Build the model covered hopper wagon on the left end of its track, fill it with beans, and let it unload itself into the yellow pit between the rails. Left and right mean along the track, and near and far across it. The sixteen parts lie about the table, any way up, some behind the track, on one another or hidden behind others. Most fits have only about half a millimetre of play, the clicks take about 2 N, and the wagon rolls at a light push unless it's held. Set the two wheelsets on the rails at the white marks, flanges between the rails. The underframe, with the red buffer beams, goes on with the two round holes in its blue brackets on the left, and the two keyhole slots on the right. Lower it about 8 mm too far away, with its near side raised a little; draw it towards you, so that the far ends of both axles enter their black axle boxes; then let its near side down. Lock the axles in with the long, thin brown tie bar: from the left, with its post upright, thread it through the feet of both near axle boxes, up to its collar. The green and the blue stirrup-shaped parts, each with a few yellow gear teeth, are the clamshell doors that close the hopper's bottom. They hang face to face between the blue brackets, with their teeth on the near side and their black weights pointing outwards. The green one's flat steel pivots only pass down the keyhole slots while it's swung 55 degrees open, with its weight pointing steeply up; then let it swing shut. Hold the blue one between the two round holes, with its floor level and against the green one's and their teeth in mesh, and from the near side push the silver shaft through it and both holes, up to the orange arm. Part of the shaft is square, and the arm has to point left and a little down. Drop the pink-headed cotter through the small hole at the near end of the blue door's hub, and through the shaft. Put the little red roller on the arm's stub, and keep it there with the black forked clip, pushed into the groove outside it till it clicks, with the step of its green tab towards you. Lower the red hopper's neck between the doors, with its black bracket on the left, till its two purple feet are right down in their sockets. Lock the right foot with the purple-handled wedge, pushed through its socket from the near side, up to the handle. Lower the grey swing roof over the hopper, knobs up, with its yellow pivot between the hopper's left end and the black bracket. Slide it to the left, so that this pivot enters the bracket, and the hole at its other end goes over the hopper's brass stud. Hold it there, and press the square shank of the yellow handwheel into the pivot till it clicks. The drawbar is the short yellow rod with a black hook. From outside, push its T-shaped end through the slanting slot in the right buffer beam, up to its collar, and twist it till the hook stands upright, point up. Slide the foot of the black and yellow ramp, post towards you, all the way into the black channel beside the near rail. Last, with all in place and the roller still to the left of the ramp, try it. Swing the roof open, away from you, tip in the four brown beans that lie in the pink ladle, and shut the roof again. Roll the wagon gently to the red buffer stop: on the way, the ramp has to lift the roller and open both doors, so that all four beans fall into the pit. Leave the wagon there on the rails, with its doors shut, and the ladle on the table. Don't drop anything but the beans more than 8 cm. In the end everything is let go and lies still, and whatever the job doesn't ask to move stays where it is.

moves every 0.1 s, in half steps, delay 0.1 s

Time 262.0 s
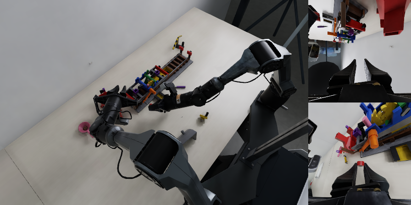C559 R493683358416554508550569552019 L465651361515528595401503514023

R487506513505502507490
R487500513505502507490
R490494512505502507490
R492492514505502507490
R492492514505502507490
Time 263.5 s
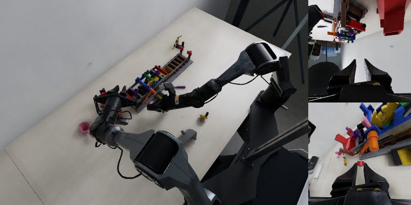C559 R491684359415551510548569554019 L465651361515528595401503514023

R496502502
hold
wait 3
R498502503503498500490
R493502505
R489502507
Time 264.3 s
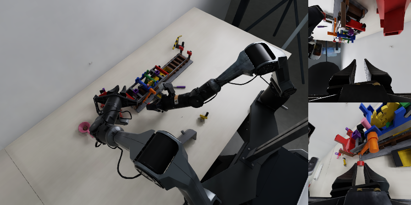C559 R490684360415551511548569554019 L465651361515528595401503514023

R489500507
R489500507
R491502508
R489504507
R489504507501500498490
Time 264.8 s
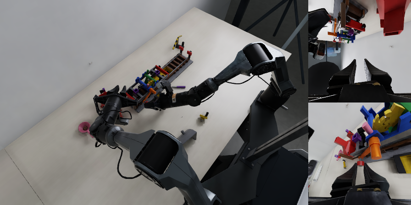C559 R488684362414550512548569554019 L465651361515528595401503514023

R489502507
R492504507
R496504505
R499504502
hold
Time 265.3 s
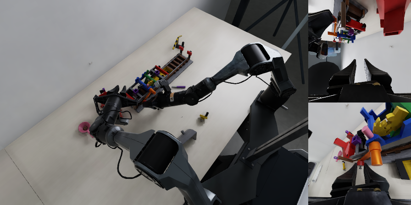C559 R486684363414550512548569555019 L465651361515528595401503514023

hold
hold
hold
hold
hold
hold
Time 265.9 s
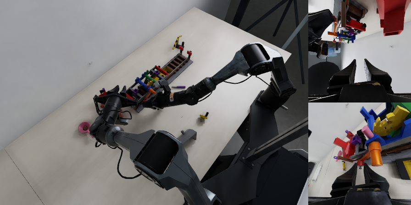C559 R486684363414551511548569555019 L465651361515528595401503514023

hold
hold
R500500503500500500514
R500500503500500500514
R500500503500500500511
R501502496
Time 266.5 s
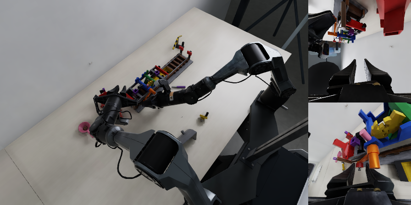C559 R486684365415551513549569554032 L465651361515528595401503514023

R502500488
R502500488
R500500490
R507496488
R514492486
R527486486
R533480491
R531476497
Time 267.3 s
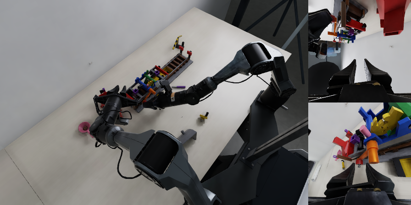C559 R488685363415552511549568555032 L465651361515528595401503514023

R526474500
R523476500
R520480501
R519480502
R519482502
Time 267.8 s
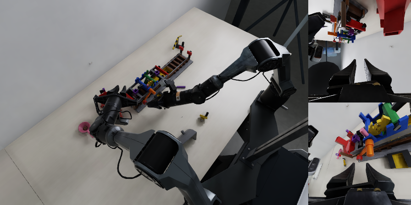C559 R493682362415552511549568555032 L465651361515528595401503514023

R519482502
R514484501
R509486502
R504488501
R503488502
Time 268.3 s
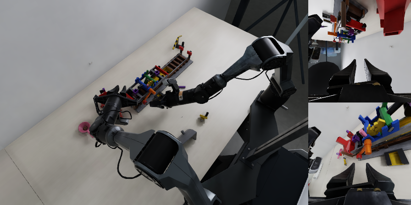C559 R495680362415552511549568555032 L465651361515528595401503514023

R503488502
R503492502
R502496501
hold
hold
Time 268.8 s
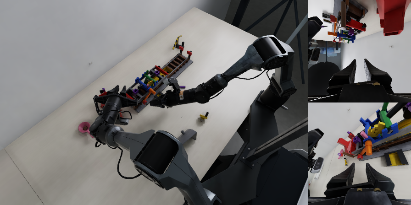C559 R495679362415551512548569555032 L465651361515528595401503514023

hold
L521516496494508513533
L540530491490518525533
L554542484482526532520
L560542479477530535500
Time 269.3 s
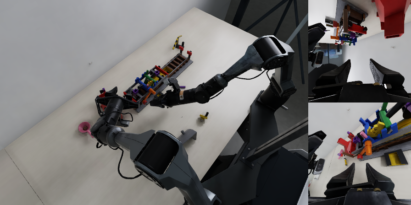C559 R495679362415551512548569554032 L469655360518533593402496521056

L558540475476530537500
L555540470474530536500
L550542466477532535500
L547542463477532535500
L544540461477534535500
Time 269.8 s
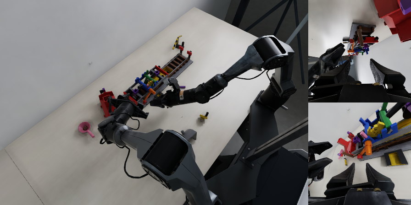C559 R495679362415551512548569554032 L480663354529552581412481543056

L541538458477534535500
L535536456478534537500
L533536455478534537500
L529534454480534535500
L526532452480536535500
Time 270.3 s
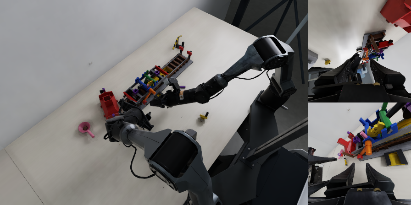C559 R495679362415551512548569554032 L488670345533569564430472566056

L520530449480536535500
L518528448483536535500
L514526447483538535500
L511526448483538535500
L507522449483538535500
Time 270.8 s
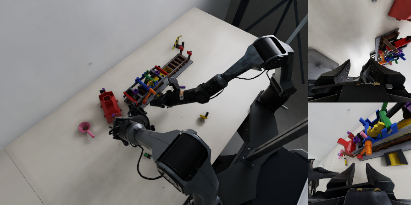C559 R495679362415551512548569554032 L493675336533581548452470583056

L504520450483538535500
L500518449484540533500
L497516449484540533500
L494514449485542532500
L493512451487542533500
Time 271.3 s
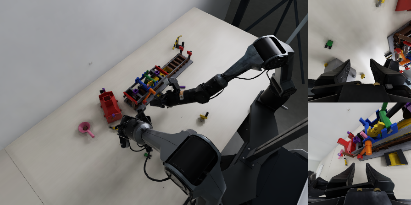C559 R495679362415551512548569554032 L495679324527592528484475596056

L489508453487542533500
L486506453487542533500
L481504457485542532500
L481504459486542530500
L484500472491530524500
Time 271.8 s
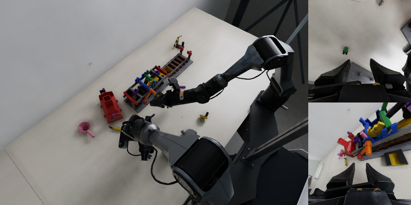C559 R495679362415551512548569554032 L494681314517598512515486598056

L485498478493528522500
L483496479494526521500
L482496481494528521500
L484498488495520516500
L485496490496518515500
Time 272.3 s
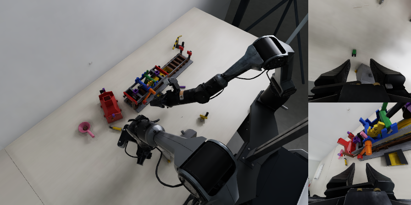C559 R495679362415551512548569554032 L493681309509599504532494594056

L485496490496518515500
L486494489496522515500
L484494488498522516500
L486494492498520516500
L488496496498514512500
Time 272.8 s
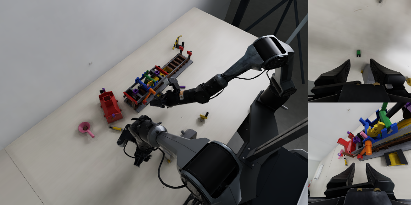C559 R495679362415551512548569554032 L491681306504600499543499590056

L490496503501508508500
L491496505502506507500
L492496507502504507500
L492496507502504507500
L493496505503502505500
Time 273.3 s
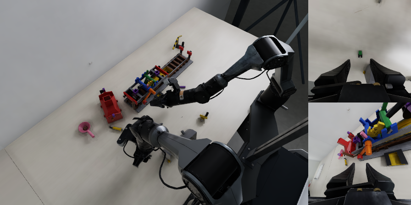C559 R495679362415551512548569554032 L491681306501600498546501589056

L496498502
hold
hold
hold
hold
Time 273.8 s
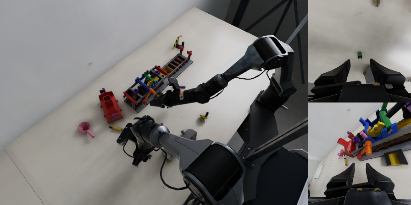C559 R495679362415551512548569554032 L490680306500600500546500589056

L496516502500500500474
L492532504501498498474
L489544504501498498486
L491550505
L493540502
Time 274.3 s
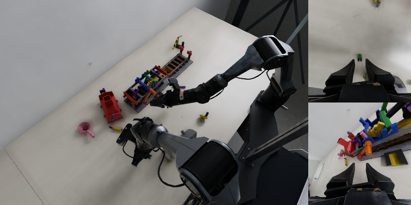C559 R495679362415551512548569554032 L489685307499600501547500589031

L497536500
L500532500
L501530498
L501524498
L504522498
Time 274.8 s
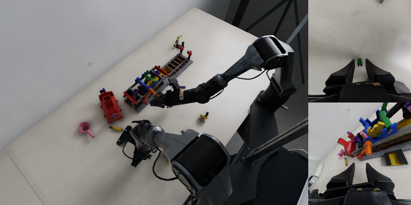C559 R495679362415551512548569554032 L488690308499600501547500588031

L504524498
L504526498
L504526498
L504520498
L504516498
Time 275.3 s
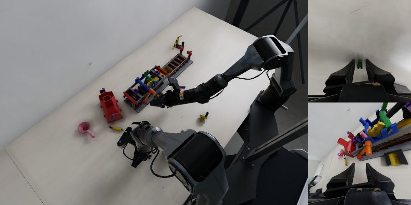C559 R495679362415551512548569554032 L488693308498600501547500588031

L504512498
L504510498
L504510498
L504510498
L504508498
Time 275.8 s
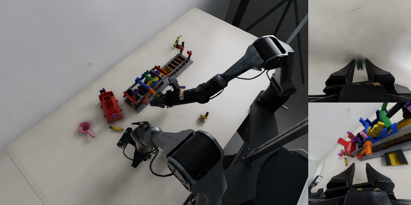C559 R495679362415551512548569554032 L488694308499600500547500588031

L503504500
hold
hold
hold
L498500499500500500470
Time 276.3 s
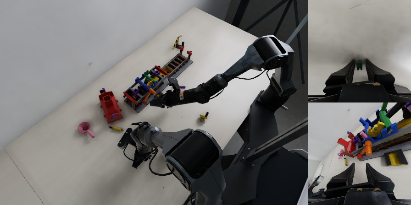C559 R495679362415551512548569554032 L489694308500600500546500589031

L500500500500500500470
L500500500500500500484
L500500500500500500490
L500500500500500500490
L500500500500500500490
L501490498
L502480497
L502460497
L500440497
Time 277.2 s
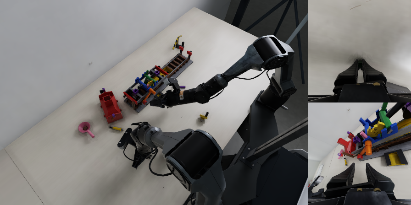C559 R495679362415551512548569554032 L489693307500600500546500589011

L500426497
L496420499
L497442500
L497464500
L497482500
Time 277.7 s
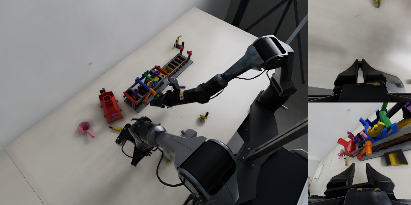C559 R495679362415551512548569554032 L489683307501600500546499589011

L497486500
L496486502
L496486502
L496488502
L497494500
